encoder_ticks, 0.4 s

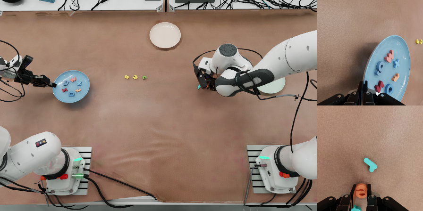R joints 18 23 15 -134 -16 156 -61, 416 -231 16, 0 0 -100, 95 30 0, 23. L joints 31 18 2 -132 -37 118 60, 407 638 73, -1 -64 -76, 0 -76 64, 5. Camera -36 52 1027, 32 1 -95, -1 -100 -1
2257,2308,2218,524,1861,3823,1357,23,2399,2258,2068,545,1622,3396,2730,5

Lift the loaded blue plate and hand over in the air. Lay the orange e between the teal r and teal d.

2257,2306,2218,523,1861,3823,1357,35,2394,2248,2064,534,1616,3401,2726,0
